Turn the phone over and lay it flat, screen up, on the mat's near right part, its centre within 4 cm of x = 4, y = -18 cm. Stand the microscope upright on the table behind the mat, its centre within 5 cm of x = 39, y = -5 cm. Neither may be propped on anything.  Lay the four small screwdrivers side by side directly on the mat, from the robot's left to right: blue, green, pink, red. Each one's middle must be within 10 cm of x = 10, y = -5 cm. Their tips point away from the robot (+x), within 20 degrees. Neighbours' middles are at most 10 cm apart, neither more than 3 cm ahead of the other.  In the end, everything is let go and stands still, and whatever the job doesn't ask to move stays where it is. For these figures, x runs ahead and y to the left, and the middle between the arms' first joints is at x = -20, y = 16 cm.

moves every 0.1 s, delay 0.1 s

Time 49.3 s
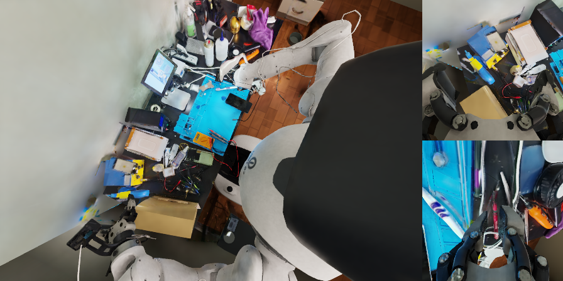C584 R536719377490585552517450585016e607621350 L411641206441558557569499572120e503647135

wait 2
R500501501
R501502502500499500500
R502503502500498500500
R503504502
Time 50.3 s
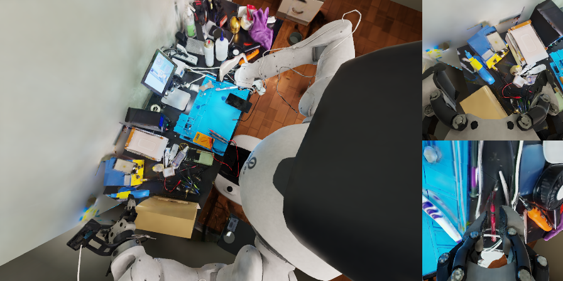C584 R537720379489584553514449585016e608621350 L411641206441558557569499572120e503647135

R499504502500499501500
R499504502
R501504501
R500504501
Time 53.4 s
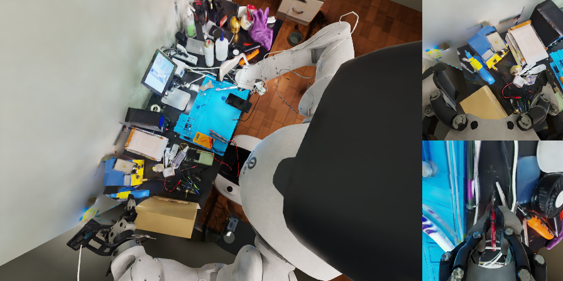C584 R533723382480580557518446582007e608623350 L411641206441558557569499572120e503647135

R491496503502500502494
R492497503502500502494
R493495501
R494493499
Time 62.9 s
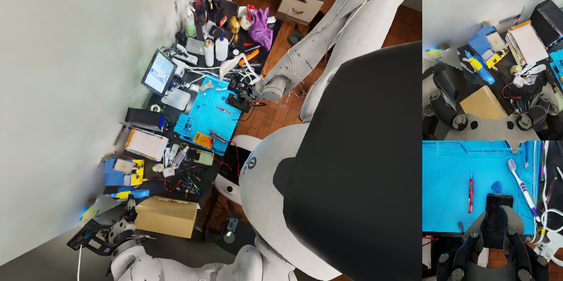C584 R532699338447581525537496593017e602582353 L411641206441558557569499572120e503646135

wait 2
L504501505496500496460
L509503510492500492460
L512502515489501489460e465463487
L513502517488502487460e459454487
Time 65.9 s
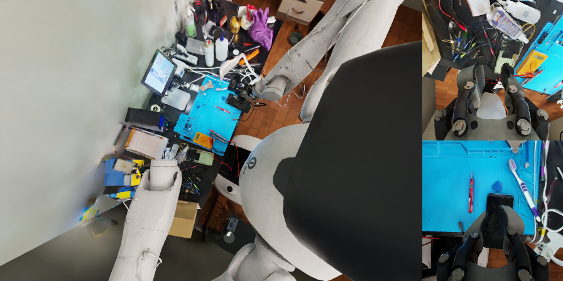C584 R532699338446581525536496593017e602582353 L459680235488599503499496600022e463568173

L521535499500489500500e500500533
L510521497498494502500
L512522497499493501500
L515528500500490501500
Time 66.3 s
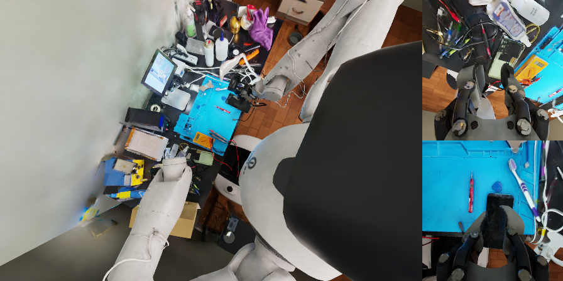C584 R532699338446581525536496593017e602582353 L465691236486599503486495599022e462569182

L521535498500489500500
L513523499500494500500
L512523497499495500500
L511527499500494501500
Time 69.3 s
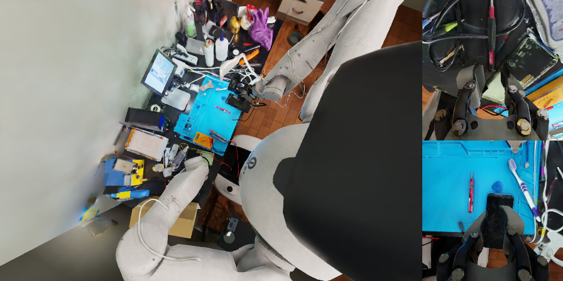C584 R532699338446581525536496593017e602582353 L477722235484599501467494594022e459594194

L499507500
L500507499
L499507499
L499507499
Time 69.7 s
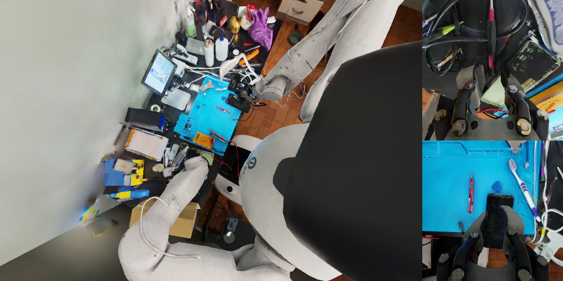C584 R532699338446581525536496593017e602582353 L476725235484599501467494594022e459596195

L500505500
L500504500
L500503500
L500503499
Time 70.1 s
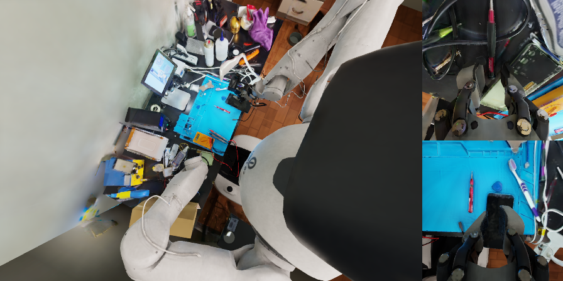C584 R532699338446581525536496593017e602582353 L476726235484599501467494594022e459597195

L501503500
L501504500
L500503500
L500503499
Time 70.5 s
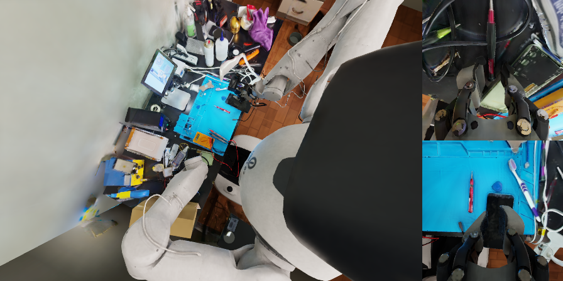C584 R532699338446581525536496593017e602582353 L476727235484599501467494594022e459598196

L500503499
L501504499
L500503500
L500503500
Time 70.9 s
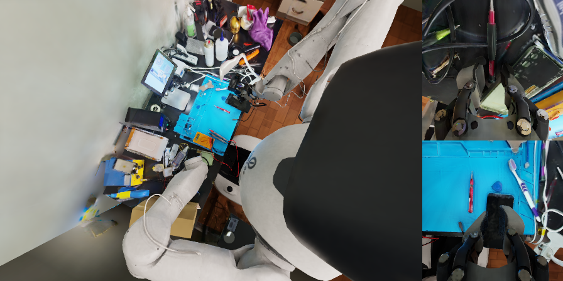C584 R532699338446581525536496593017e602582353 L476728235484599501467494594022e460598196

L500500500
hold
L500499500
L500498500
L500499499
L501499499500500500478
L501499499500500500478
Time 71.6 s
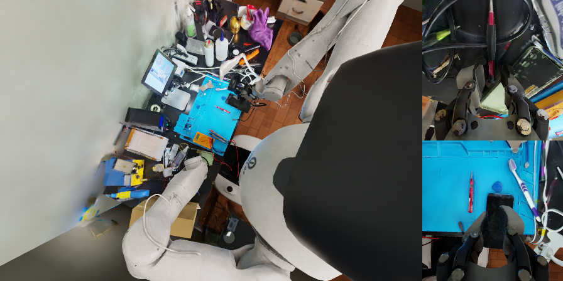C584 R532699338446581525536496593017e602582353 L476728235484599501467494594017e460598196

L501499499500500500488
L500499500500500500488
L501494500500500500488
L502489500
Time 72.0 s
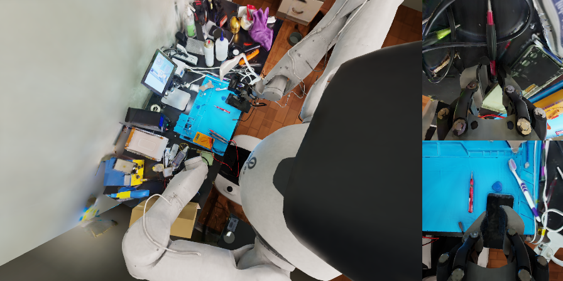C584 R532699338446581525536496593017e602582353 L476728235484599501467494594012e459598196

L504490502
L507493503
L508494504
L508493506
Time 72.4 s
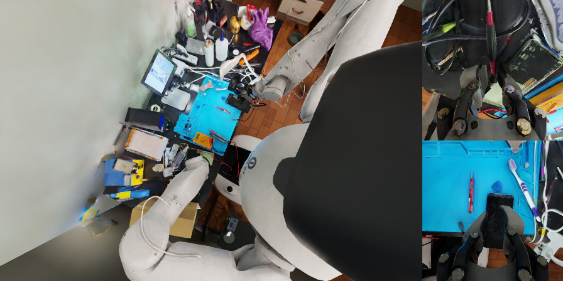C584 R532699338446581525536496593017e602582353 L478724235484599501467494594012e459596195

L507489509
L507485510
L507478515
L507472519
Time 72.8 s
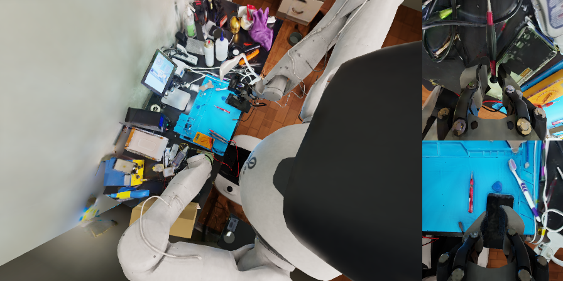C584 R532699338446581525536496593017e602582353 L480720237484599500466494594012e460593196

L504480514
L501492506e499499498
Le499504497
hold
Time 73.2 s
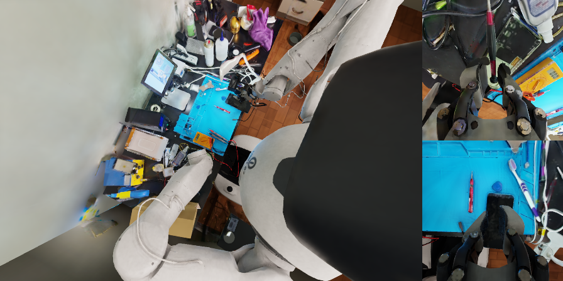C584 R532699338446581525536496593017e602582353 L481714241484599501467494594012e460590197

hold
hold
L508498514500503500490
L515496527501506500490
L515496529502506500490
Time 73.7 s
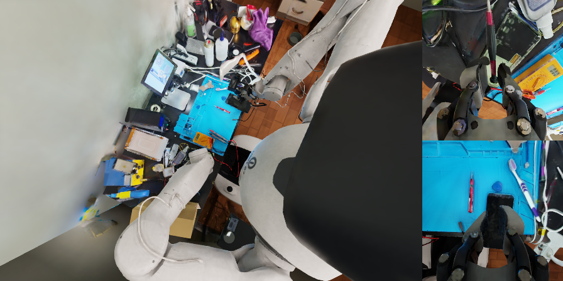C584 R532699338446581525536496593017e602582353 L483713245484599501469494595012e461591199

L515497527502508500490
L517498529502510499490
L520498533503511499490e508509518
L512499523502507500490e505509511
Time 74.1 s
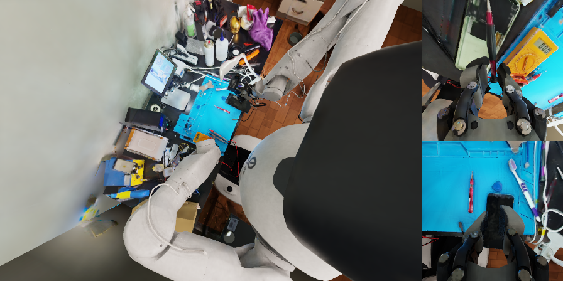C584 R532699338446581525536496593017e602582353 L490712256485599506482491598012e464592207

L514500522502508500490
L517500527502511500490
L522500530503512499490
L521500530503513499490
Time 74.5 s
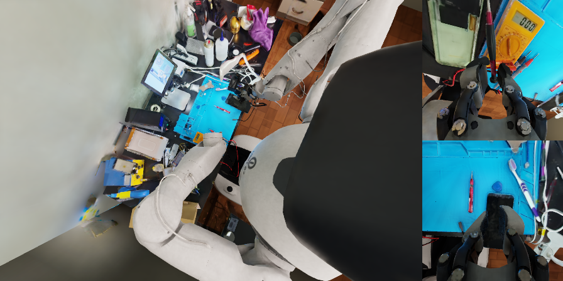C584 R532699338446581525536496593017e602582353 L496712266486598511496488599012e467595213

L521501530503514500490
L519501527503512500490e510510514
L520501527503512499490e510512512
L522502529503513499490
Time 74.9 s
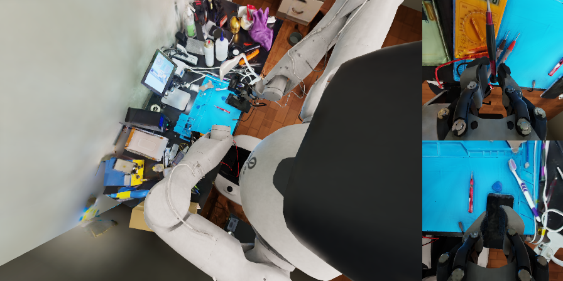C584 R532699338446581525536496593017e602582353 L503712277489598517515484598012e471597220

L520501527502512499490
L519501526502512499490
L519501529503512500490
L519502528503511500490
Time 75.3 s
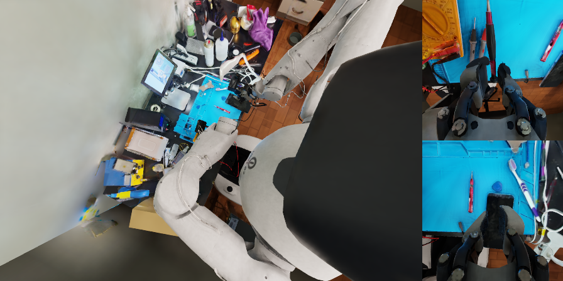C584 R532699338446581525536496593017e602582353 L511713288494597522532481593012e476600226

L518505529503510500490
L517509530502509500490e519517514
L515509526501508500490e517518511
L512512523501503499490
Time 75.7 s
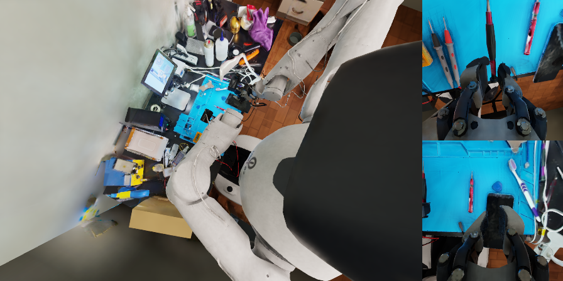C584 R532699338446581525536496593017e602582353 L518715299497596526546478586012e484604233

L508513521
L504512516
L503510512
L502510510e507522499
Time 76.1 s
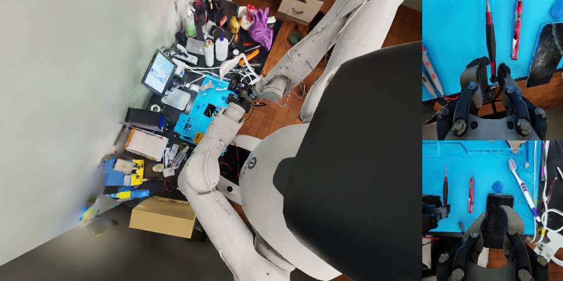C584 R532699338446581525536496593017e602582353 L521719307498596527548477585012e490609236

L503507506
L503507504
L501508504
L502507502
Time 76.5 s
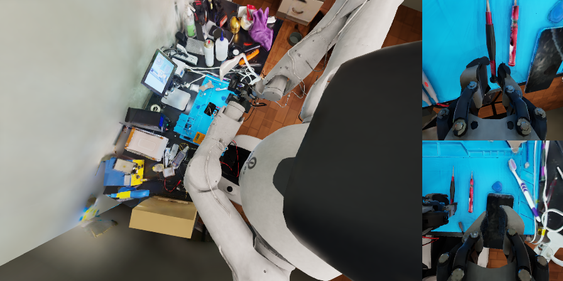C584 R532699338446581525536496593017e602582353 L521722309498596527548477585012e492615236

L502506500
L500505500
L500506501
L500507501
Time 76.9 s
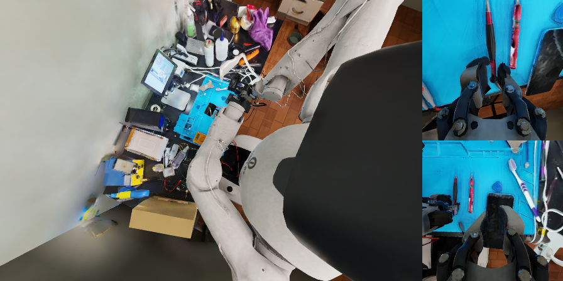C584 R532699338446581525536496593017e602582353 L522725310498596527548477585012e493619235

L501507500
L501504500
hold
hold
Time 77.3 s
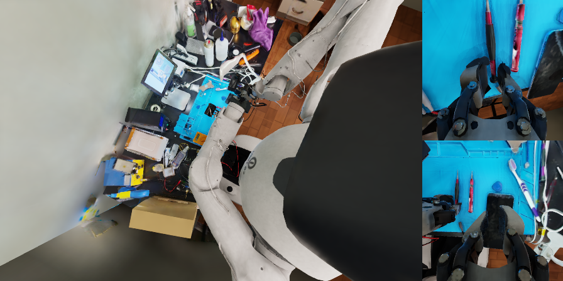C584 R532699338446581525536496593017e602582353 L522727310498596527547477585012e494621234

hold
hold
L500500500500501500514
L500500500500501500510
L499500500500500500507
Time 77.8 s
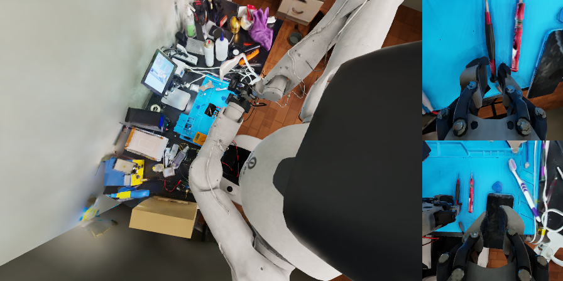C584 R532699338446581525536496593017e602582353 L522727310499596527548477585021e494621234

hold
hold
hold
L499491497
L499482495
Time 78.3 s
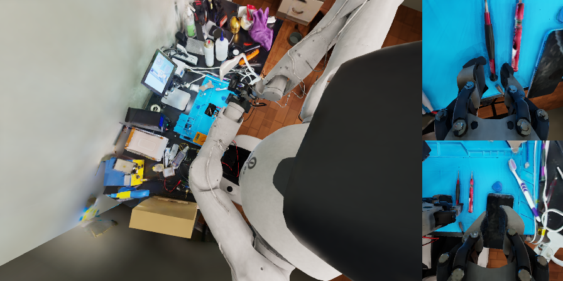C584 R532699338446581525536496593017e602582353 L522726310498596527548477585021e493621234

L499480493
L499482491
L495483485
L492481482
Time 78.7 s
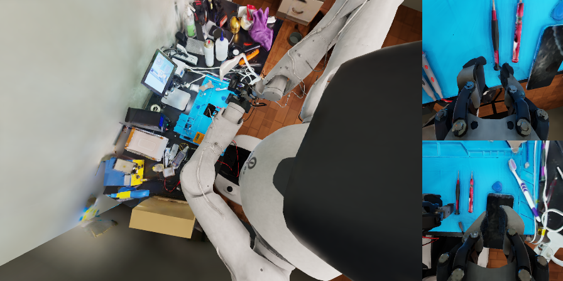C584 R532699338446581525536496593017e602582353 L521719306498596527547477585021e487617231

L490483475499502500500e477477488
L489485470498502501500e478473489
L490491477499502503500
L491495475498503502500
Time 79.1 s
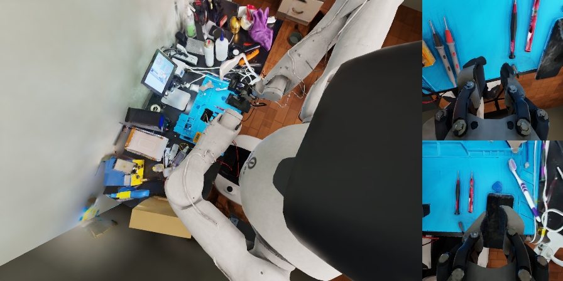C584 R532699338446581525536496593017e602582353 L516713297498597526548479585021e479610227

L492497468497504502500e488479492
L488498463496503503500e488474492
L491498475498503503500
L491499475498503502500
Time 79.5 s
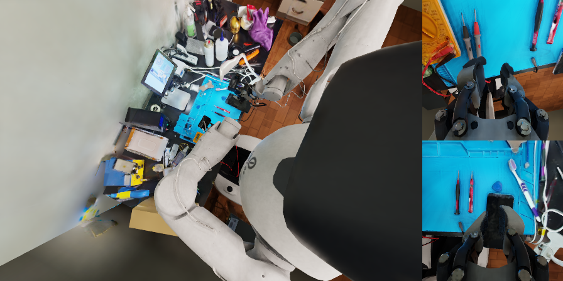C584 R532699338446581525536496593017e602582353 L513712285496597522552483584021e474603223

L491500469497503502500e494479494
L489500463496503503500e494475495
L491499475497503503500
L491499474497503502500
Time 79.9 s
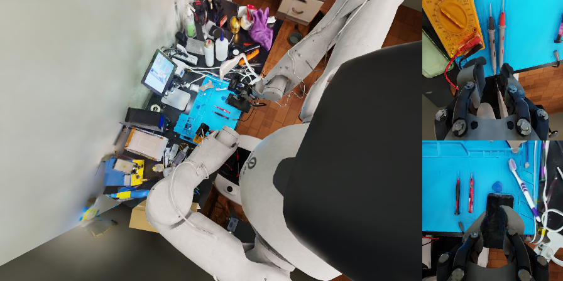C584 R532699338446581525536496593017e602582353 L509712273494598519556488582021e472596221

L491499469497503502500e497481495
L489500463496503503500e498478495
L491500474497503503500
L492500474497502502500
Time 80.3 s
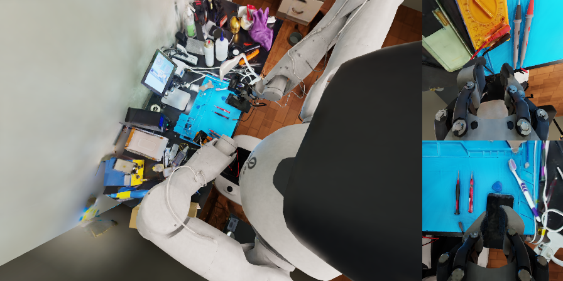C584 R532699338446581525536496593017e602582353 L505712262491599515559493581021e470589218

L491499469497503502500
L489499463496504502500e498482494
L493500474497502502500e503484500
L491500474497502503500
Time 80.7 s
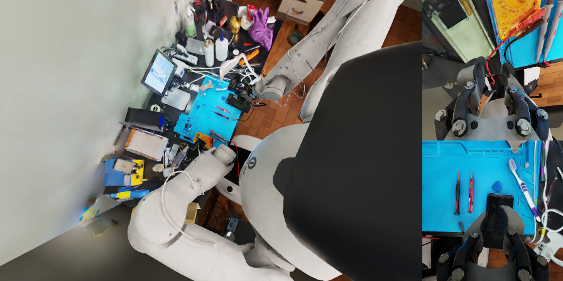C584 R532699338446581525536496593017e602582353 L502711250489599511562498579021e469585215

L491499469497503502500
L489499462496504502500
L493500474497503502500
L493500474497502502500
